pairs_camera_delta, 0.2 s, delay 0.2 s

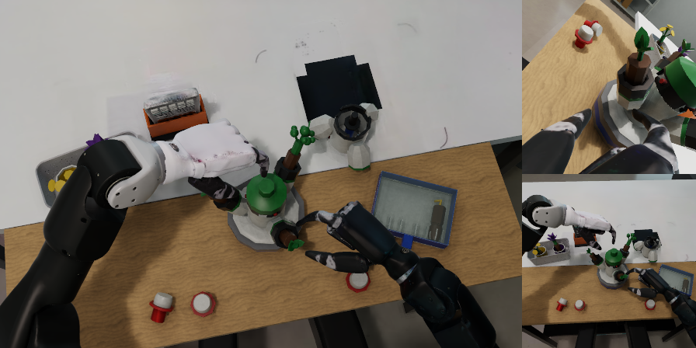R 74 108 950, -89 15 43, -28 -92 -26, 46, tips 1 88 169, 0 151 180, -12 94 122, -29 102 125, -46 105 121. L -19 14 846, 28 50 82, 83 -55 6, 39, tips -3 102 158, -3 164 162, 11 110 106, 31 106 108, 49 108 108. Camera 1005, 0 -35 -94

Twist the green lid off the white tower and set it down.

R: position x=-1 y=+0 z=-2 rotation rx=+0.0 ry=-0.1 rz=+0.0 grip=+4 thumb thumb_x=+0 thumb_y=+1 thumb_z=+0 index index_x=+0 index_y=+0 index_z=+0 | L: position x=+15 y=-5 z=+6 rotation rx=+0.0 ry=-2.3 rz=+4.1 grip=+6 thumb thumb_x=+0 thumb_y=+0 thumb_z=+0 index index_x=+0 index_y=+0 index_z=+0 ring ring_x=+0 ring_y=+0 ring_z=+0
